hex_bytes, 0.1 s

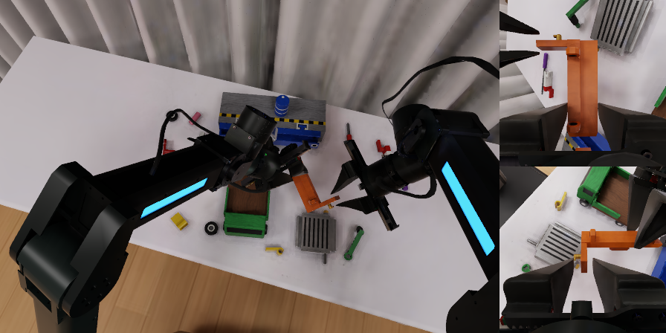R 173 613 193, -50 86 -8, -37 -13 92, 21. L 102 645 255, 70 71 10, -69 71 -17, 35. Camera 763, 0 92 39, 100 0 0

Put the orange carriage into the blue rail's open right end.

7FF800816800800800C19800800800800800800FFF
